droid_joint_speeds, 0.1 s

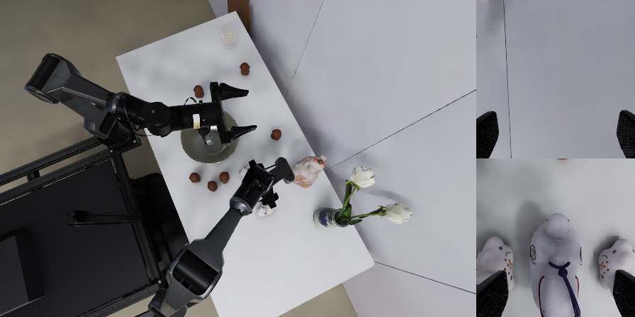R joints 30 119 -95 -10 61 33, 405 -101 111, 17 -1 -99, 0 -100 1, 78. L joints -45 89 -74 81 33 92, 408 65 375, 95 -20 -23, 21 98 1, 87. Camera 279 -163 953, 10 21 -97, 91 -41 0

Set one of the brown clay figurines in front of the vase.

[0.00, 0.00, 0.00, 0.00, 0.00, 0.00, 0.21, 0.00, 0.00, 0.00, 0.00, 0.00, 0.00, 0.11]
